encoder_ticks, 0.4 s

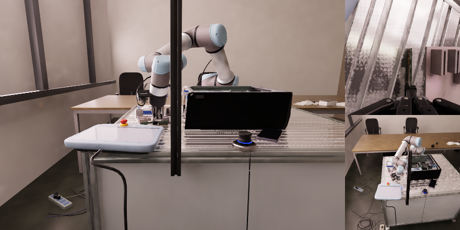R joints 56 -42 65 -95 -112 -137, 594 -357 27, -48 -14 -87, -83 -25 50, 2. Camera 1559 -277 255, -98 0 -20, 0 100 0
2687,1572,2783,964,777,491,2

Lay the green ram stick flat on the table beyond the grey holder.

2690,1574,2776,967,776,488,42
